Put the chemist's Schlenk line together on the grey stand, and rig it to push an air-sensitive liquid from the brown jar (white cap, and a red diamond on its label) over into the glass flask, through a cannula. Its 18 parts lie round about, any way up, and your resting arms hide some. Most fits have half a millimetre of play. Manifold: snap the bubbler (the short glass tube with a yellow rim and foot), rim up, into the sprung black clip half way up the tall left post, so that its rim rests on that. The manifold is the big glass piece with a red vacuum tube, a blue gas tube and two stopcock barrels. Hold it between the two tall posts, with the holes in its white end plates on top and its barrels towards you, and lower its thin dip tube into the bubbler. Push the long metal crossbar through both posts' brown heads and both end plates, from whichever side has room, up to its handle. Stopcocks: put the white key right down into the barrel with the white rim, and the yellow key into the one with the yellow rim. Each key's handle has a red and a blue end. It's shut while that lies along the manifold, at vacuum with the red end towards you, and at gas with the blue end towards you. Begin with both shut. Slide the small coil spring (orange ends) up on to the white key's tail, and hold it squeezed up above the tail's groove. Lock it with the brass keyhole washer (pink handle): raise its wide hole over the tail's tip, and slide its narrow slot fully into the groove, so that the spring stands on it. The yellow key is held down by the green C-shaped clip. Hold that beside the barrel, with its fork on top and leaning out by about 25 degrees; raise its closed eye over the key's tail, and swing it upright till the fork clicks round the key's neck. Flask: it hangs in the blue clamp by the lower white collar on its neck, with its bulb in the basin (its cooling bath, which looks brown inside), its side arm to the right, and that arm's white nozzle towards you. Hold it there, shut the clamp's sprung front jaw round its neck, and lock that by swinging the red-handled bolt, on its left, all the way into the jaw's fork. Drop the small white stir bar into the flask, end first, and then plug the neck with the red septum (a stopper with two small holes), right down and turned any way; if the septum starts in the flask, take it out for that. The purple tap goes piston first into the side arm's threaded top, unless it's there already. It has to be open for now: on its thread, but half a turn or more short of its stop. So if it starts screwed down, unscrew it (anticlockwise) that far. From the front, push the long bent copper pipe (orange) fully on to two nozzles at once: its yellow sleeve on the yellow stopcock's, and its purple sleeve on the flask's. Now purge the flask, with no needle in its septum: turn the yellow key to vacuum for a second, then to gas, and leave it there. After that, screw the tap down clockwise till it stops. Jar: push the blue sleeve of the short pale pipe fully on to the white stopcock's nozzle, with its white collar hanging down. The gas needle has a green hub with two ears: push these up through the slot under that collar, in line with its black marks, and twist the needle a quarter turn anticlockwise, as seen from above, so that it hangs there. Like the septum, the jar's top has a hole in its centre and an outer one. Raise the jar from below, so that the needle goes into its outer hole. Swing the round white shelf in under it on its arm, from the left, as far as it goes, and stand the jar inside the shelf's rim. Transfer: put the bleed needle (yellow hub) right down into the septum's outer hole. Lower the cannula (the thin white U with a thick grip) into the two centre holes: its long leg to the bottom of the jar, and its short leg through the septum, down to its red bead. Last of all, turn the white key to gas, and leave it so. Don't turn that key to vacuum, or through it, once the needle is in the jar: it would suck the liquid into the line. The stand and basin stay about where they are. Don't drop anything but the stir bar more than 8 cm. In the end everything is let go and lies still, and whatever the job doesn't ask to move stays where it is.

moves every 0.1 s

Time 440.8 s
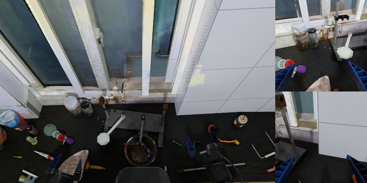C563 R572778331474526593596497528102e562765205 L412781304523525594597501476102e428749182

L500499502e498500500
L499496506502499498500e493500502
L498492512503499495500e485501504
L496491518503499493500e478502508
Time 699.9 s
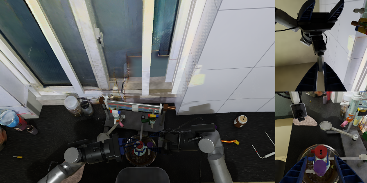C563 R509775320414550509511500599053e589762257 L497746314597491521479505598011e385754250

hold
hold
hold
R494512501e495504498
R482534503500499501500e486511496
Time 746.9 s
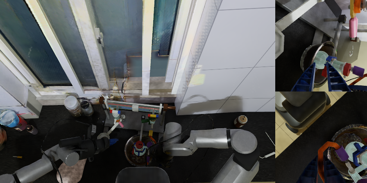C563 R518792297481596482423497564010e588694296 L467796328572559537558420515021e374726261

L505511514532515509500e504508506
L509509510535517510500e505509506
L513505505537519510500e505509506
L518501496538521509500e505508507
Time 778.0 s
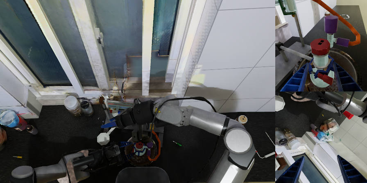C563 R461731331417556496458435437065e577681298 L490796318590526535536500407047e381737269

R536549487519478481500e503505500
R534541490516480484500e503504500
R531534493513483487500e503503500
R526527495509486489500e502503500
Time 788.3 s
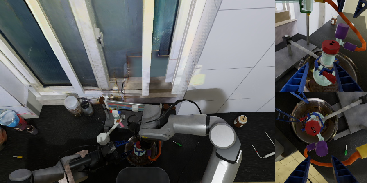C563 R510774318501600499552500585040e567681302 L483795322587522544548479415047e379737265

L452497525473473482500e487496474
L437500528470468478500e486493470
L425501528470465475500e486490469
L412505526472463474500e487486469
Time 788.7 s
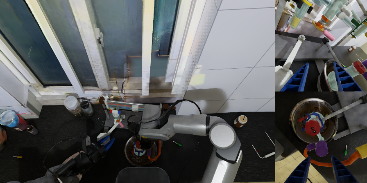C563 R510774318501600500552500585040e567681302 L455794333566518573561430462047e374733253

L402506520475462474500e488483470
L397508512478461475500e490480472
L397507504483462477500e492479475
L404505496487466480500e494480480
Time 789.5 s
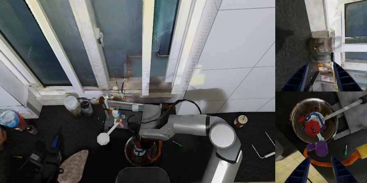C563 R510774318501600499552500585040e567681302 L388797331499527596510404527047e370720238

L488500497499496499500e500496498
L498500499
hold
hold
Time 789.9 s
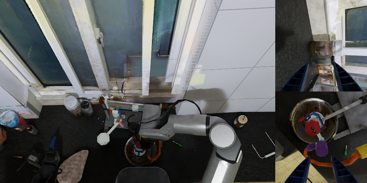C563 R510774318501600499552500585040e567681302 L385797331496528596508404528047e370719237

hold
L488507496498497499500e500500499
L454523485493487496500e500499494
L410541465487474493500e500499489
L379546442486464491500e500498485
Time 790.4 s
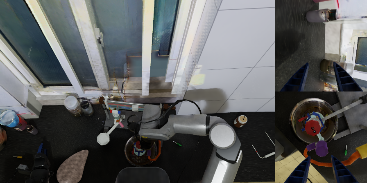C563 R510774318501600499552500585040e567681302 L359808320474541588490409539047e370719234

L363537420489458491500e501498482
L364522405493456493500e501497482
L379505403497458497500e501496484
L408493417500467499500e501496487
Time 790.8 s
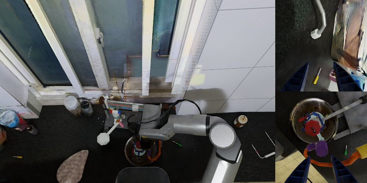C563 R510774318501600499552500585040e567681302 L308815281434551556458414529047e370717228

L446491447501480500500e501497491
L479495478500492501500e501499496
L497499496
hold
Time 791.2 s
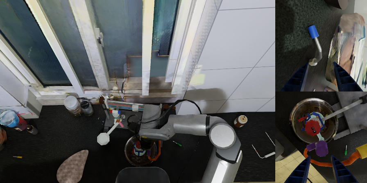C563 R510774318501600499552500585040e567681302 L299814271428550547455414524047e371717226

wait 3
L495503503501501500500e501506499
L488509509e502517499
L487512509500501499500e502519500
L493506506e501510500
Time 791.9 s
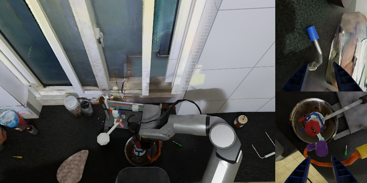C563 R510774318501600499552500585040e567681302 L296816273429550549455414523047e371722226

L498501501
hold
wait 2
L495503504500501500500e501507501
L488509510500502500500e503519502
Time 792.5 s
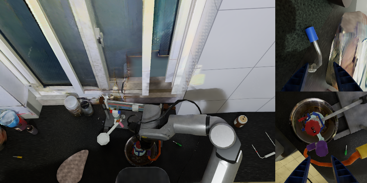C563 R510774318501600499552500585040e567681302 L295817274429550549455414524047e371723226

L487511510e504522504
L493507505e502512503
L498502501
hold
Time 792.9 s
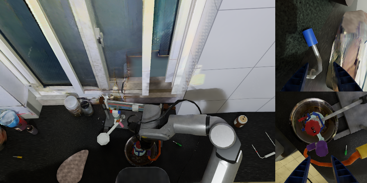C563 R510774318501600499552500585040e567681302 L291820277429550550456414524047e372729227

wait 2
L499502500
L498503501
L497503502499499500500
L497503502
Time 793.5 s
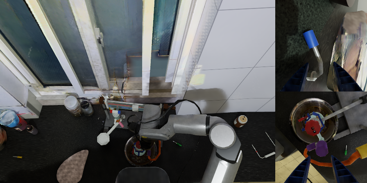C563 R510774318501600499552500585040e567681302 L290821277429551549456414525047e373730228

L498501502
hold
L500501499500499500460
L500501499500499500460
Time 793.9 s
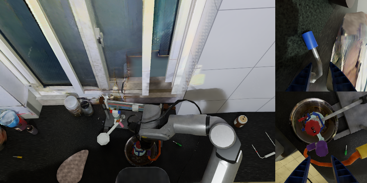C563 R510774318501600499552500585040e567681302 L289821277429551548455414525024e373730228

L501501501500500500466
L501500501500500500486
L500500500500500500493
L500500500500500500493
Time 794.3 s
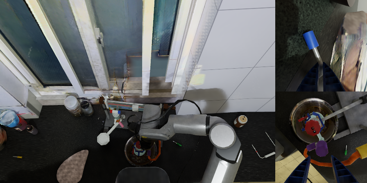C563 R510774318501600499552500585040e567681302 L290821277429551549455414524007e372729228

L499500499500500500493
L499485499
L500471499
L498466502
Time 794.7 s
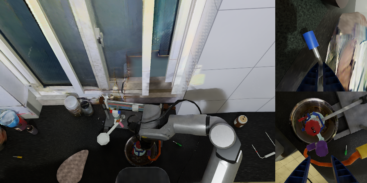C563 R510774318501600499552500585040e567681302 L290814277429551549455414524007e371723229

L500472501
L500484501
L499494501
hold
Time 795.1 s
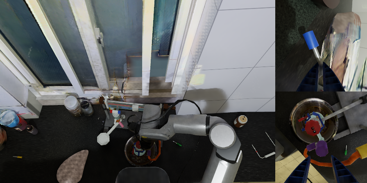C563 R510774318501600499552500585040e567681302 L290809277429551549455414525007e370715230

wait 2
L503501505499501500493e500498502
L513504516496506498493e499496504
L528509532492512495493e499492508
L542510545489518495493e499488511
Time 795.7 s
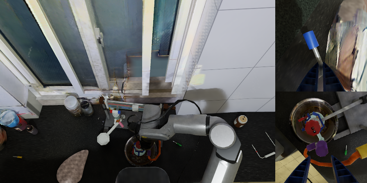C563 R510774318501600499552500585040e567681302 L295811283435557551455418534007e370714231

L557509554487525494493e499485514
L570507556485530494493e500483516
L579503553484535496493e500481517
L587499547483539498493e502480518
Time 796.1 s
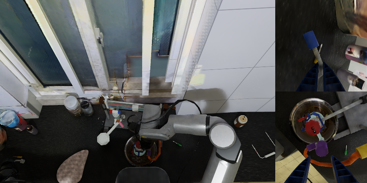C563 R510774318501600499552500585040e567681302 L327816307469576557476436573008e369706238

L589495536483542500493e503479518
L588491525484542501493e504479517
L580489512485542503493e505479517
L570488503487540504493e505481515
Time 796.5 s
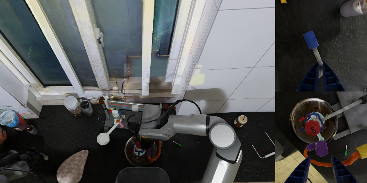C563 R510774318501600499552500585040e567681302 L362813316501589545529457585008e370698245

L558487497489536504493e505483513
L544489492491530505493e505486510
L530491492493522504493e504489507
L517494494496513502493e503493505
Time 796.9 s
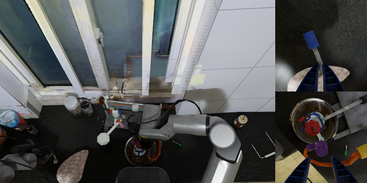C563 R510774318501600499552500585040e567681302 L378809314511594531562469572008e372693249

L506497498499505501493e502496503
hold
hold
hold
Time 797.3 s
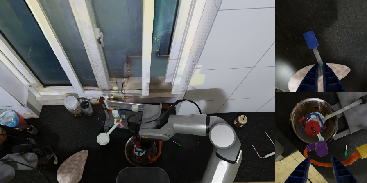C563 R510774318501600499552500585040e567681302 L379809313511595530564470571008e372693249

hold
L505500501500502499493e498504498
L521500505501506495493e495513494
L543499510503511490493e492526490
L563494515506517486493e492537488
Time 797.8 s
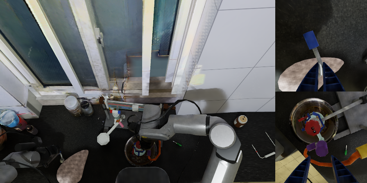C563 R510774318501600499552500585040e567681302 L391809316524592530570462561008e371700247

L581485519509523482493e493547489
L594474520512527479493e497555494
L600462518516531478493e503559500
L599451513520533477493e509560507
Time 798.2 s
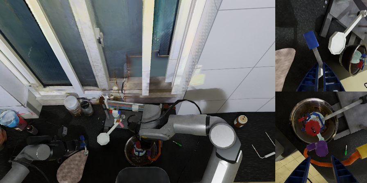C563 R510774318501600499552500585040e567681302 L424800322556578529574438526008e370719244

L594444507522533478493e515557513
L581443501522530480493e519550518
L566446496521526483493e520541519
L547457494517520487493e517530516
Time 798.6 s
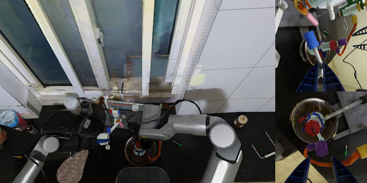C563 R510774318501600499552500585040e567681302 L460776323586549516551420469008e377741251

L527473496510512492493e512517510
L510489499504504497493e505507504
L502497501
hold
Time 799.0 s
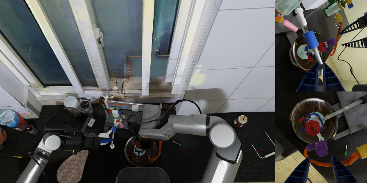C563 R510774318501600499552500585040e567681302 L465772323589544513545420460008e379744254

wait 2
L500499502
L500498503
L500498504500499501493
L500499504
L500500503
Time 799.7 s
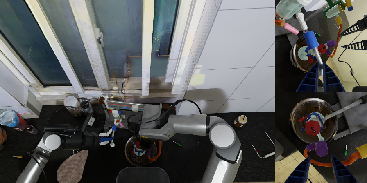C563 R510774318501600499552500585040e567681302 L465771324589544514546421460008e379744255

L500501503
L500501503
L501500503
L501500503
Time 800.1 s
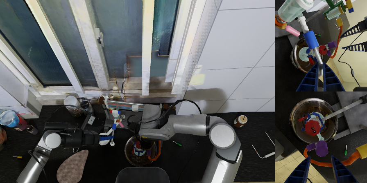C563 R510774318501600499552500585040e567681302 L465771326588545514546421460008e379744256

L501501503
L501501503
L501501503
L501500503
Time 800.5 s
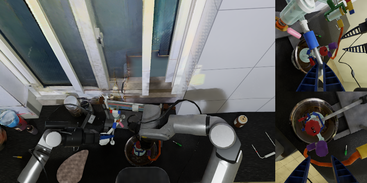C563 R510774318501600499552500585040e567681302 L465771327588545514546421460008e380744257

L501500503
L501500503
L501500503
L501500503
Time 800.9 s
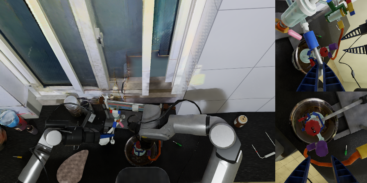C563 R510774318501600499552500585040e567681302 L465771328588545513546421461007e380744258

L501500504
L502500504
L502500504
L501500503
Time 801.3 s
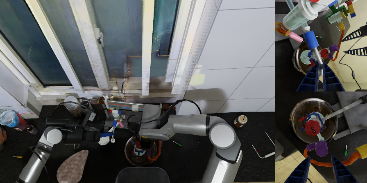C563 R510774318501600499552500585040e567681302 L465771330588545514546421461007e381745260

L501500503
L501500503
L502500504
L501500503
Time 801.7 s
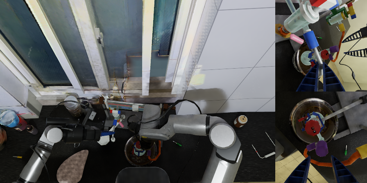C563 R510774318501600499552500585040e567681302 L465771331588545513546421461007e381745261

L501500503
L501500504
L501500506
L500500500500500500493
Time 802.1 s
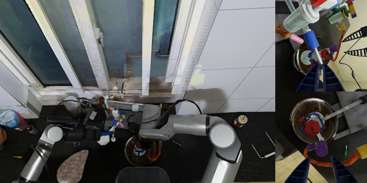C563 R510774318501600499552500585040e567681302 L465771331588545512546420460007e382745262

hold
hold
hold
hold
L500500501500500500515
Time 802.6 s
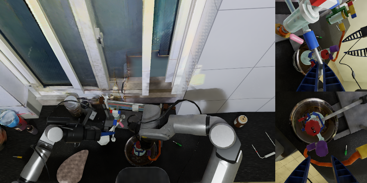C563 R510774318501600499552500585040e567681302 L465771331588545512546421460009e382745262

L500500501500500500515
L500500500500500500511
hold
hold
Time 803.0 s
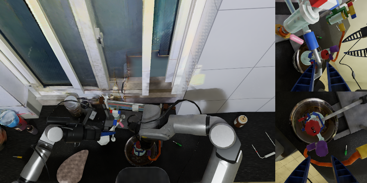C563 R510774318501600499552500585040e567681302 L465771331588545513546421460021e381744261

hold
L489496499e496496497
L470486497e490488491
L465484497e488486489
L481491499e494492494
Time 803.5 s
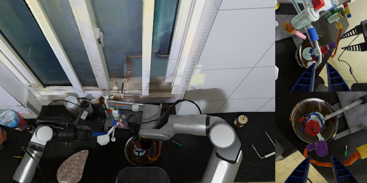C563 R510774318501600499552500585040e567681302 L457766330589545512546421460021e379741259

L496499500
hold
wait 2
R503497497499500501500e507502498
R511491491497500505500e526506492
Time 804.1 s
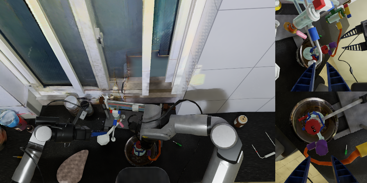C563 R512773318499600498552502585040e570682301 L456766330588545513546421460021e378741258

R523484483496499508500e546510482
R534480480498499508500e556512472
R539480480500500507500e555511465
R538484483501500504500e545508465
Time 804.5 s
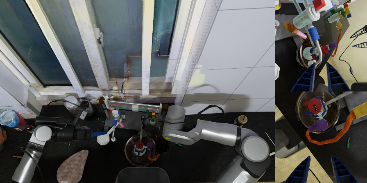C563 R526765311490599496551509586040e590685292 L456766330588545513546421460021e378741259

R527490488e527504475
R511497495e511502489
R502500498
hold
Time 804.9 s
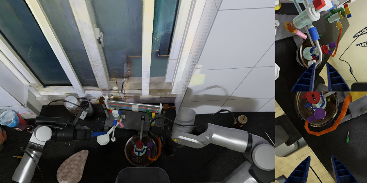C563 R531764309489599496551509586040e596686287 L456766330588545513546421460021e378741259

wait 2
R500503503500501501500e501501499
R500513510501502503500e504505498
R503527519501503506500e507511497
R510541525501504507500e509516496
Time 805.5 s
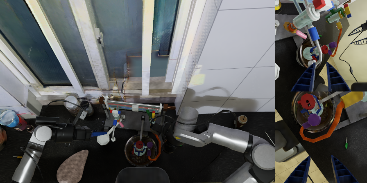C563 R530771315482598499551510585040e598689286 L456766330588545513546421460021e378741259

R520552528503505506500e511519494
R529560526504505505500e512520492
R539564520504504503500e512520490
R547564513505503500500e512519489
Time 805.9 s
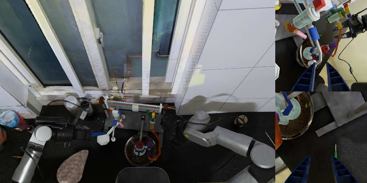C563 R539792326475597507554508584040e602696284 L456766330588545513546421460021e378741259

R550560504505501498500e511517488
R546552496504499497500e509514489
R538539493502499497500e507510491
R524524493e504506494
